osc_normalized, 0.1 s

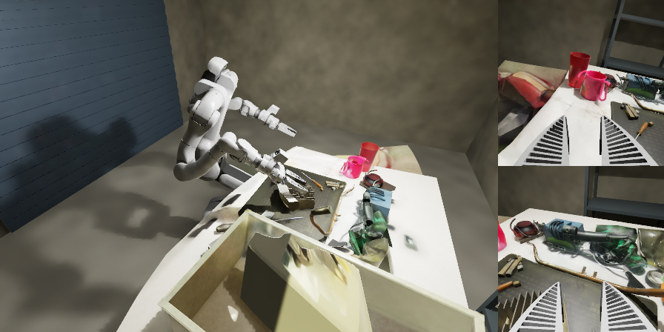R 299 -290 174, 85 6 -52, 9 -100 4, 54. L 237 220 184, 91 -19 -36, -13 -98 18, 45. Base. Camera 211 -1214 900, -14 81 -56, 98 17 0

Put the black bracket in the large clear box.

[0.041, 0.014, -0.029, 0.000, 0.034, 0.027, 0.09, 0.017, -0.049, -0.008, 0.043, -0.001, -0.082, 0.23, 0.000, 0.000, 0.000]
